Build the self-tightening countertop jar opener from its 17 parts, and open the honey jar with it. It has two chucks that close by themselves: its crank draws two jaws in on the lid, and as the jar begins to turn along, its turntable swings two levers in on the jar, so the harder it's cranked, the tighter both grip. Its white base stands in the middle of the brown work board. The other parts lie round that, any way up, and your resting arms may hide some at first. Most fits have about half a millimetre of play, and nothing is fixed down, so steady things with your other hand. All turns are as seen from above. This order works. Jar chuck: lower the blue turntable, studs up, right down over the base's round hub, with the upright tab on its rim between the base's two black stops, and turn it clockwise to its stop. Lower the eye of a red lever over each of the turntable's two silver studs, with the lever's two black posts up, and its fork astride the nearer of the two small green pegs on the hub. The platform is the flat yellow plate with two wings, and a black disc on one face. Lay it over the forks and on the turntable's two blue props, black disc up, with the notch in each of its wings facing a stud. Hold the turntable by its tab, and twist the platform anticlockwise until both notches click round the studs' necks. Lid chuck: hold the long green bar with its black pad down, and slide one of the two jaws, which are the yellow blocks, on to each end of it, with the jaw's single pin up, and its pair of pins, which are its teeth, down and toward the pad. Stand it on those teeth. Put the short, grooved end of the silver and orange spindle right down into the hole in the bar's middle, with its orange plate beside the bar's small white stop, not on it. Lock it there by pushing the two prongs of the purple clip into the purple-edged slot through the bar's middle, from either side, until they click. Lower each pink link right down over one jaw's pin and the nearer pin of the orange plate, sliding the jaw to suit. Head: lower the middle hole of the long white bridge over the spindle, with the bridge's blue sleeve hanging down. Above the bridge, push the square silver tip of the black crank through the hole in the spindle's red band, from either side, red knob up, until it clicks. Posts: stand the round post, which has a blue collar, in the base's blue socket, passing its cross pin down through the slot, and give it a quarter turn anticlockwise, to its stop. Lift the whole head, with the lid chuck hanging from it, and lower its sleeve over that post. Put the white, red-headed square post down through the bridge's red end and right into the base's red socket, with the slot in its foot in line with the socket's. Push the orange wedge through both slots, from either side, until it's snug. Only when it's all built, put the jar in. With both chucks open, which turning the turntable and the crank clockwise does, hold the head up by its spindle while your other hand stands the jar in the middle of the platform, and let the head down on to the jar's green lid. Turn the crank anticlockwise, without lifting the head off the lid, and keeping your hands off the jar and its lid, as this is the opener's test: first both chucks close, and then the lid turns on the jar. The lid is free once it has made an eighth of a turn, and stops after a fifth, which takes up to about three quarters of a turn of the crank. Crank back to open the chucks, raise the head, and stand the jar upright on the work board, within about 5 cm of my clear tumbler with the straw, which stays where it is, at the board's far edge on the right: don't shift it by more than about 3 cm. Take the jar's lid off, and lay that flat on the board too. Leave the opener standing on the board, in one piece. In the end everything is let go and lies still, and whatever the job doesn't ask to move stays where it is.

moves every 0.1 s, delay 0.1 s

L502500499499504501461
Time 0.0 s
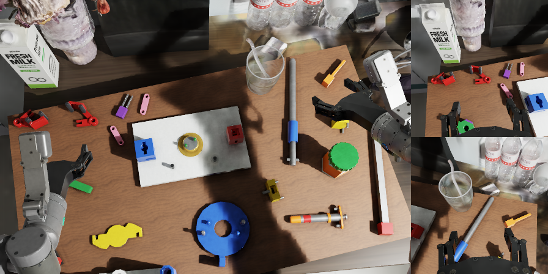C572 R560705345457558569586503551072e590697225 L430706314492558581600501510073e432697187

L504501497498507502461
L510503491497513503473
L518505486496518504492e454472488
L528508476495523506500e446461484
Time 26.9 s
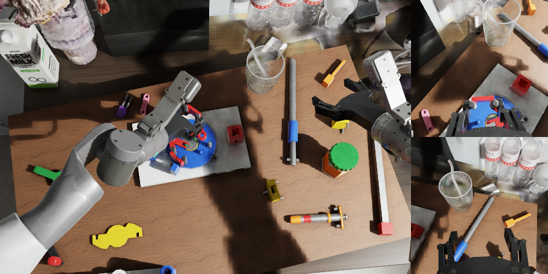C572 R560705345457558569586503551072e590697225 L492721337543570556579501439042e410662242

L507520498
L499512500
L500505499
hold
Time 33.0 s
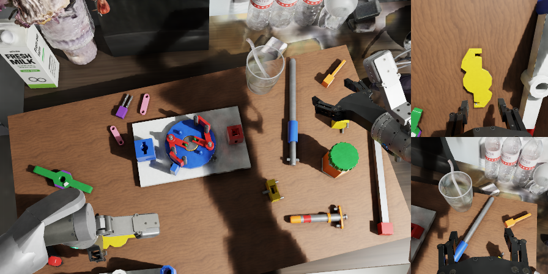C572 R560705345457558569586503551072e590697225 L443740273499600500517500401048e392635228

L500508499
L500507499
L501506500
L501507500
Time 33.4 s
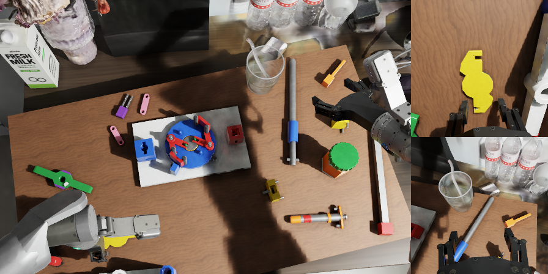C572 R560705345457558569586503551072e590697225 L443743273499600500517500402048e393637228

L500506499
L500503499500500500473
L500500500500500500473
L500500499500500500483
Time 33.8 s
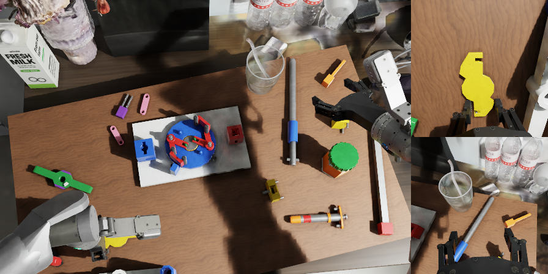C572 R560705345457558569586503551072e590697225 L443745273499600500517500401035e393637229

L500500499500500500489
L500500499500500500489
L500500499500500500489
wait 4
R497497499502497502491 L500492500
R495495497504494503491 L500485500
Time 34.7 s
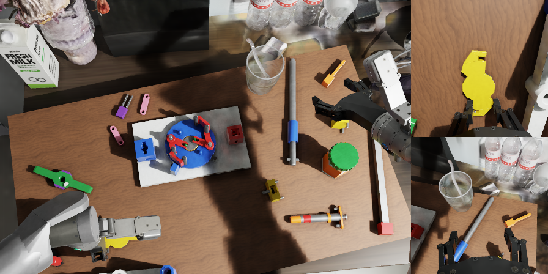C572 R560705345456557569586503552071e590697225 L444744272499600500517500401032e393637228

R488495491506489505494 L503476504502501493490
R479494485508485507500 L506471507504502487490
R465495476511481509500 L511468514506502480490
R452496468513478511500 L519467518507504474490
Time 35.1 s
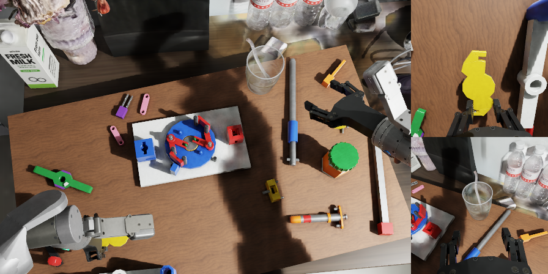C572 R552701340438544565574503567064e590696221 L446735273513599503515501401032e389633221

R446499464513477512500 L520469521508503472490
R443500464513477512500 L520471523508503472490
R442501464512477511500 L521474523507503472490
R442502464512477511500e507498504 L522476524507503473490
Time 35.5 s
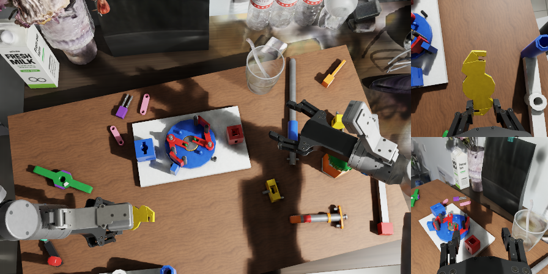C572 R530699325413520546547497588064e587697216 L456722281553584512510508401032e387633210

R441501465513477512500e510498512 L522478523507503473490
R442505465512477510500 L523479522507504473490
R440504466513476511500 L522482521507504473490
R439502469514476512500e489503538 L521483520507504473490
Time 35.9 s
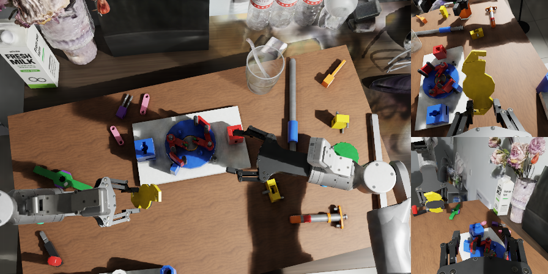C572 R507699309401497516516485598064e587697221 L467712291582554517509517402032e388637213

R448503477511479510500e492500543 L516488516505503477490e511527519
R458506483510482507500 L512492512504503481490e511527516
R469502492506490504500 L507496508504502486490
R475497498501497502500e500497516 L503499505503501490490
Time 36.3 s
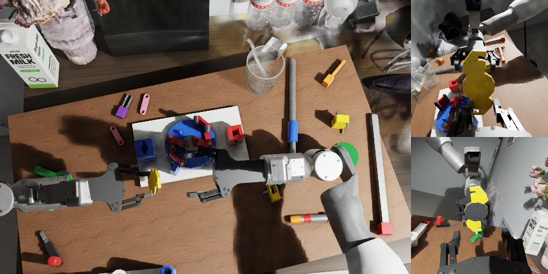C572 R488701299402483487492470595064e581698235 L473706296596524516510522403032e391646220

R488498499e508497509 L501500503501500495490
R497502497 L501501502
L501499501
hold
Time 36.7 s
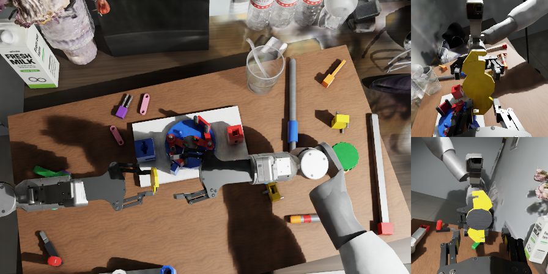C572 R483700298403482486491470595064e581697238 L473706297597518516511523403032e392649222

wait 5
R493497498
R487496497500500499500
R486495496e508497507
R489496497e512495510
R491499496
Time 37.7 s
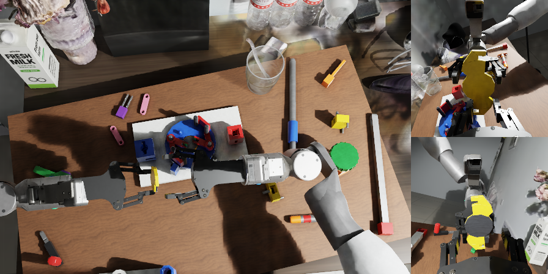C572 R479699298402483486492470595064e582697239 L473706297597517516511524403032e392649222

R492498497
R493498498
R494498499e506497507
R494498499e507496508
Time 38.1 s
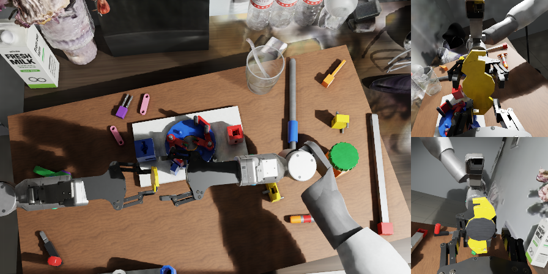C572 R476698297402483486492470595064e583696241 L473706297597517516511524403032e392649222

R495500498
R494499498
R496499499499499499469
R498499499499499500469
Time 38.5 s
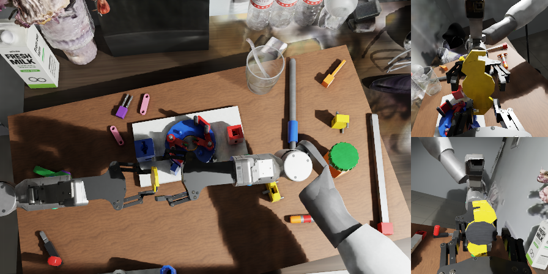C572 R475698297402483486491470595059e584696243 L473706297597517516511524403032e392649222

R499498499500500500479
R499499499500500500489
R499499499500500500489
R499499499500500500489
